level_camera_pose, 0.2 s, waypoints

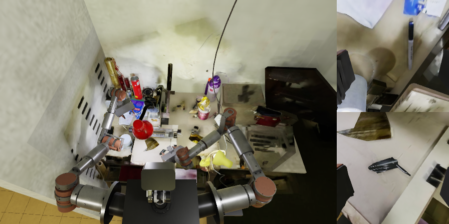R -25 1173 502, -37 73 58, 85 0 53, 71. L -329 1220 825, 19 98 6, 88 -19 44, 71. Camera 1373, -2 82 57, 100 2 0
R494793375463573558585500553071 L418805456519598506588481544071

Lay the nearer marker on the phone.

R494793375463573558585500553072 L419806457519598506588481544072
